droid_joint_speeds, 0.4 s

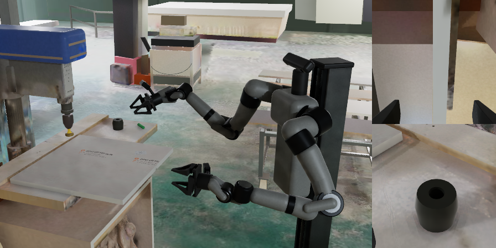R joints -10 24 43 -111 1 54 -53, 599 -490 89, 94 8 -34, 9 -100 0, 83. L joints 15 40 -5 -136 -58 -11 -12, 537 90 16, 82 -57 -1, 0 1 -100, 49. Torso joints 480. Base. Camera 834 1438 718, -23 -91 -34, -97 24 0

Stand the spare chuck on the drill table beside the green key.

[0.17, 0.08, 0.22, -0.30, 0.07, 0.20, -0.16, 0.07, 0.00, 0.00, 0.00, 0.00, 0.00, 0.00, 0.00, 0.45, 0.000, 0.000, 0.000, 0.000]
